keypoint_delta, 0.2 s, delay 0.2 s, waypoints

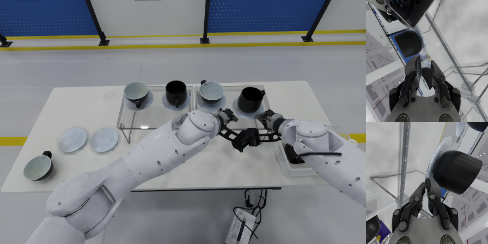R 300 622 457, -25 58 77, -30 -81 51, 6. L 165 580 418, 59 57 57, -50 82 -30, 22. Camera 780, -2 82 57, 100 2 0

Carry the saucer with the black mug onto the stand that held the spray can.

R506499520508494507512502501 L499499500498504498503497501
